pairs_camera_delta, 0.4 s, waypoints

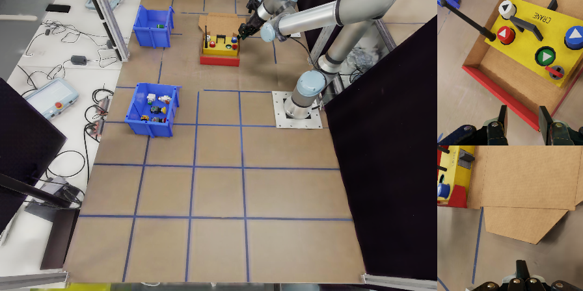R 221 -944 1575, -21 94 26, -14 -30 94, 0. L 128 -615 1274, -55 29 78, 76 -22 62, 36. Camera 1020, 3 -46 -89

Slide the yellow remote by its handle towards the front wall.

R: position x=+0 y=+0 z=+0 rotation rx=+0.0 ry=+0.0 rz=-0.1 | L: position x=-45 y=-42 z=+37 rotation rx=+13.4 ry=-7.9 rz=-23.2 grip=-1
